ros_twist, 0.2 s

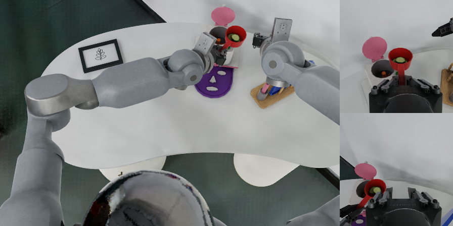R 659 -291 241, 74 -9 -67, -11 -99 1, 35. L 657 -175 160, 64 -46 -62, -58 -81 0, 16. Camera 2 -20 1143, 39 2 -92, 4 -100 0

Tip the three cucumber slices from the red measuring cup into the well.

right_twist: {linear: {x: 0.000, y: 0.000, z: 0.000}, angular: {x: 0.00, y: 0.00, z: 0.00}}
right_gripper: {position: 0.036}
left_twist: {linear: {x: 0.005, y: -0.021, z: -0.009}, angular: {x: -0.44, y: 0.28, z: 0.08}}
left_gripper: {position: 0.000}
